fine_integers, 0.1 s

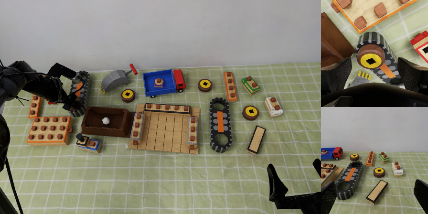R 184 -275 181, 97 11 -20, 11 -99 0, 100. L 461 350 67, 29 -18 -94, 52 85 0, 79. Camera 13 -3 711, 54 5 -84, 1 -100 -5
18431,-27480,18060,-23756,-1321,-19325,9980,46090,35042,6689,7543,27004,-1365,7853

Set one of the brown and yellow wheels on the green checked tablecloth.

18431,-27480,18062,-23756,-1321,-19327,9980,46353,34598,5828,7664,26939,-1299,7780
